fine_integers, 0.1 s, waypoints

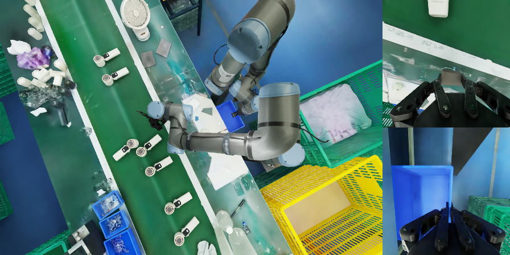R 47 -44 -62, 7 -10 -99, -100 -1 -7, 4. L 439 -193 48, -17 -6 -98, 34 -94 0, 53. Camera 434 58 1071, -6 -13 -99, -90 44 0
4653,-4417,-6236,22090,-21908,1896,402,43880,-19324,4850,30550,5286,-2727,5299

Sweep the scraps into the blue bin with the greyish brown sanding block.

4665,-4466,-6254,22094,-21905,1876,0,41320,-9210,4925,30947,3174,-2624,1287
